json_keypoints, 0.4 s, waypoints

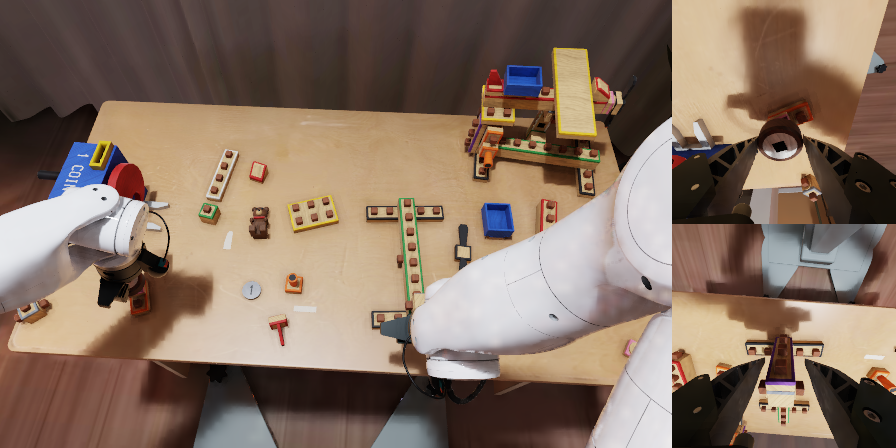R 310 -174 96, 27 0 -96, -7 100 -2, 49. L 372 353 58, 1 27 -96, -100 8 1, 51. Camera 105 -46 829, 47 3 -88, 7 -100 0
{"right": {"points": [277.4, -174.8, 211.1, 312.6, -208.8, 96.3, 307.5, -140.2, 95.0]}, "left": {"points": [370.7, 321.5, 173.5, 336.8, 356.0, 58.1, 407.6, 350.6, 57.5]}}

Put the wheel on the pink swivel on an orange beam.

{"right": {"points": [277.4, -174.9, 211.1, 312.7, -208.8, 96.2, 307.5, -140.0, 95.0]}, "left": {"points": [369.0, 323.0, 171.8, 355.5, 355.8, 56.1, 386.1, 353.3, 55.9]}}
